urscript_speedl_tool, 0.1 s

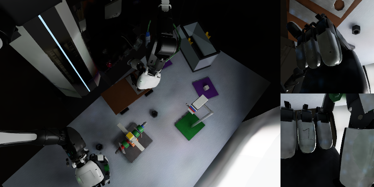R -145 838 -22, 75 63 20, -25 0 97, 27, tips 39 94 67, 40 42 72, 23 74 8, 39 72 -5, 53 72 -17. L -38 700 385, -87 36 34, 10 80 -60, 42, tips 29 -106 73, 31 -38 76, 19 -74 9, 32 -73 -5, 47 -73 -20. Camera 857, 0 93 36, 100 0 0

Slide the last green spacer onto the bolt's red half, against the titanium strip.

speedl(in_tool([-0.063, -0.007, -0.058, 0.02, 0.04, -0.01]), a=5) # right
rq_move(255) # right
set_thumb([0.000, 0.000, 0.000]) # right
set_index([0.000, 0.000, 0.000]) # right
set_middle([0.000, 0.000, 0.000]) # right
set_ring([0.000, 0.000, 0.000]) # right
set_little([0.000, 0.000, 0.000]) # right
speedl(in_tool([0.000, 0.000, 0.000, 0.00, 0.00, 0.00]), a=5) # left
rq_move(125) # left
set_thumb([0.000, 0.000, 0.000]) # left
set_index([0.000, 0.000, 0.000]) # left
set_middle([0.000, 0.000, 0.000]) # left
set_ring([0.000, 0.000, 0.000]) # left
set_little([0.000, 0.000, 0.000]) # left
